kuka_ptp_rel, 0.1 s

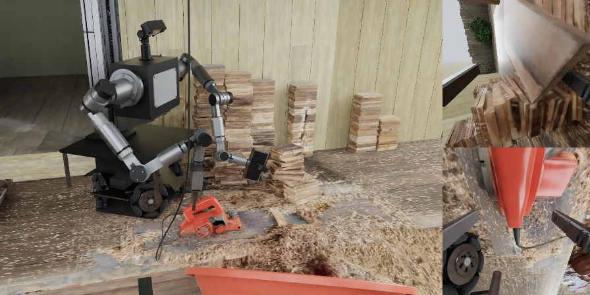R joints 132 -88 -119 -84 24 126 7, 300 -200 140, -11 -6 -99, 45 -89 0, 92. L joints -145 -116 -77 -43 -67 66 -74, 566 276 130, 79 51 -34, -28 -18 -94, 92. Camera 942 -1615 951, -32 88 -34, 94 34 0

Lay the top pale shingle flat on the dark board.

L: PTP_REL {A1 -2.20, A2 -0.17, A3 2.46, A4 -5.98, A5 4.79, A6 -1.06, A7 -5.97}
L: GRIP(85.7)
